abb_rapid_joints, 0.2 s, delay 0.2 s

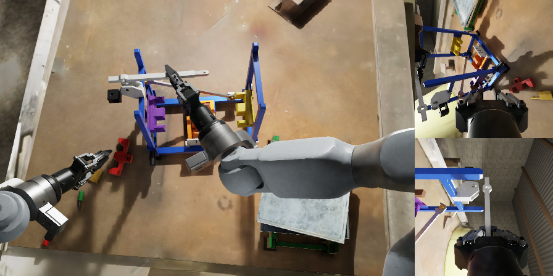R joints -143 -84 78 101 42 -34 51, 588 185 341, 78 63 -1, 0 1 100, 12. L joints -17 21 77 -124 22 -17 20, 407 327 211, 63 -43 -64, -48 43 -77, 25. Camera 156 56 1149, 32 3 -95, 8 -100 0
T_ROB_R: MoveAbsJ [-143.4,-83.5,77.8,100.8,42.0,-33.9,51.1], vmax, fine, tool0;
T_ROB_R: g_MoveTo 11.9;
T_ROB_L: MoveAbsJ [-17.3,21.3,77.0,-123.8,22.0,-17.4,19.6], vmax, fine, tool0;
T_ROB_L: g_MoveTo 24.6;

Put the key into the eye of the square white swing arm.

T_ROB_R: MoveAbsJ [-144.3,-83.7,77.6,100.5,42.1,-34.2,51.9], vmax, fine, tool0;
T_ROB_R: g_MoveTo 0.0;
T_ROB_L: g_MoveTo 25.6;
